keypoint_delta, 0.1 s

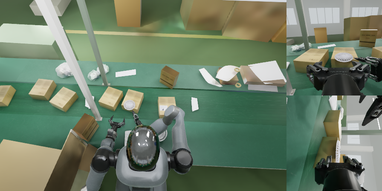R -83 1307 671, -43 17 89, -6 -99 16, 39. L -201 1237 597, 17 26 95, 98 3 -18, 102. Camera 1410, 1 83 55, 100 -1 0

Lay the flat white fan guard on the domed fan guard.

R500497503500501501500492501
